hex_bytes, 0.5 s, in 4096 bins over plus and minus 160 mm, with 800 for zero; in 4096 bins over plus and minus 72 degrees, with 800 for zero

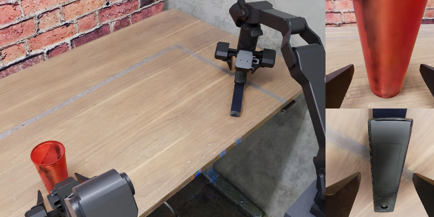R 266 682 1006, 4 97 25, -97 -3 25, 66. L -242 685 525, -56 13 82, 83 0 56, 86. Camera 724, 0 65 76, 100 0 0

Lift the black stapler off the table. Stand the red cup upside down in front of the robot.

7F77F48267F27FF8023437EF7FB85D810811803000
